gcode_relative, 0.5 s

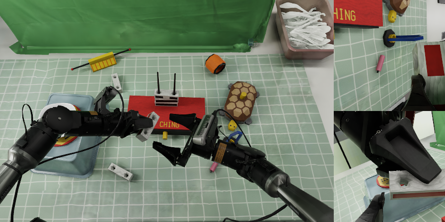R 249 -14 251, 38 92 -7, 89 -38 -26, 99. L 271 43 250, 28 -77 -57, -3 -60 80, 26. Camera 6 -30 848, 45 2 -89, 2 -100 -2

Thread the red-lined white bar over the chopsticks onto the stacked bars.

T1 G91 G1 X5.1 Y14.4 Z-2.6 A0.9 B-1.0 C1.5 S99.8
T2 G91 G1 X-1.0 Y-1.1 Z0.0 A0.1 B-0.2 C-0.3 S0.0
